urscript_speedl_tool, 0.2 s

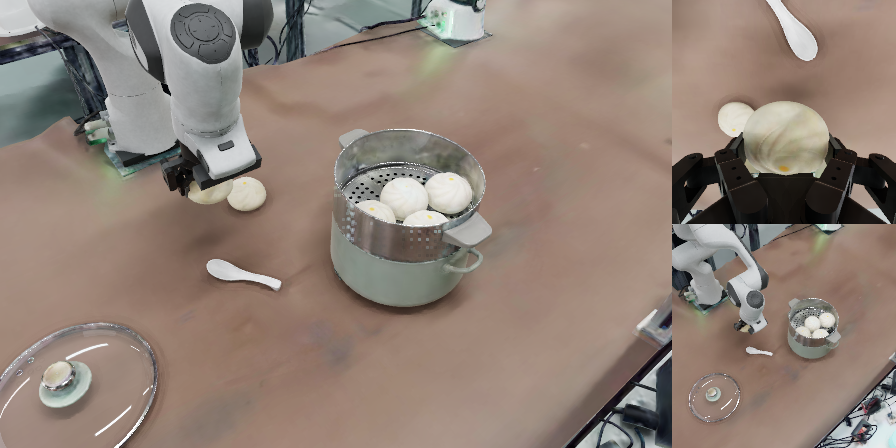R -207 545 620, -21 93 31, -83 0 -56, 69. Camera 718, 1 72 69, 100 -1 0

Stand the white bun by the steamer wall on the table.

speedl(in_tool([-0.037, 0.108, 0.087, 0.12, 0.01, 0.25]), a=5)
rq_move(165)
